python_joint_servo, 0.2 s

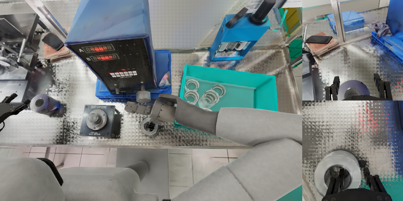R joints -73 123 51 -129 77 51 4, 282 -138 26, 8 25 -97, 96 -29 0, 41. L joints 29 29 -58 -117 -28 36 -61, 359 438 186, 88 -36 -30, -38 -93 -1, 72. Camera 140 -199 735, 33 8 -94, 1 -100 -9
right.servo_j([-1.277, 2.144, 0.890, -2.247, 1.343, 0.886, 0.065])
right.gripper.move(0.041)
left.servo_j([0.507, 0.498, -1.017, -2.044, -0.480, 0.625, -1.068])
left.gripper.move(0.072)

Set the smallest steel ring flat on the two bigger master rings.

right.servo_j([-1.226, 2.125, 0.909, -2.267, 1.368, 0.938, 0.098])
right.gripper.move(0.042)
